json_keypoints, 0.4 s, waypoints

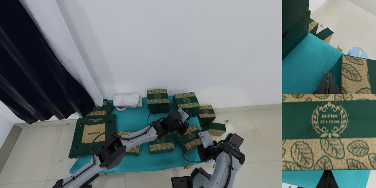R 155 -369 80, 47 17 -87, 30 -95 -3, 0. L 299 -349 66, 26 -84 -48, -86 -43 29, 0. Camera -46 -63 833, 62 -2 -78, -7 -100 -3
{"right": {"points": [98.7, -389.4, 183.7, 151.5, -359.2, 79.9, 157.6, -378.3, 79.3]}, "left": {"points": [268.3, -248.3, 124.1, 290.4, -353.2, 69.3, 307.6, -344.7, 63.6]}}

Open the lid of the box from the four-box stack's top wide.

{"right": {"points": [99.3, -390.1, 185.8, 152.6, -361.6, 81.6, 158.5, -380.7, 81.4]}, "left": {"points": [266.4, -249.5, 121.5, 285.6, -354.3, 65.4, 302.9, -346.0, 59.5]}}
